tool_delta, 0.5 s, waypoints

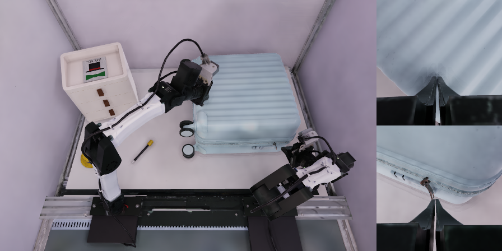R 347 829 389, -40 34 85, 91 1 42, 0. L 43 705 562, 59 56 58, 71 -2 -70, 0. Camera 971, -3 85 52, 100 4 0

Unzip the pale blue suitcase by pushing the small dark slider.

R497503527499500500500 L471499507501489501500
